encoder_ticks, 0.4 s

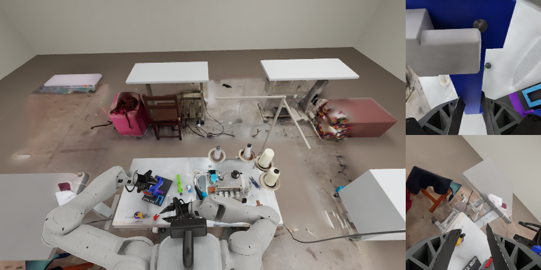R joints -51 -50 33 -143 6 29 42, 191 152 318, 0 92 -39, 73 26 63, 33. L joints -51 -30 77 -98 -19 -43 -27, 408 224 222, 14 -64 -75, -61 55 -58, 20. Camera -71 -56 1216, 66 -2 -75, -5 -100 -2
1465,1474,2421,419,2116,2383,2521,33,1464,1710,2926,932,1834,1556,1738,20

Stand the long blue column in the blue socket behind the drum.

1694,1385,2354,475,2414,2727,2289,34,1445,1759,2962,935,1618,1573,1640,8
